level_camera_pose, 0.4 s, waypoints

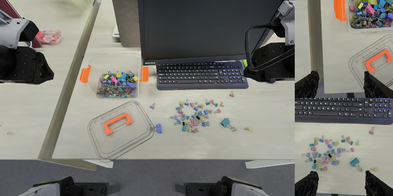R 265 268 226, -2 89 45, 100 1 4, 54. L -268 273 227, 2 90 43, 100 1 -7, 52. Camera 564, -1 86 50, 100 1 0
R566567307498589545600501504054 L433568307502590543600501493052

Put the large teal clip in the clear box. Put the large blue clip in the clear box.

R573602305494598519590497543052 L459587303508595531585509449048
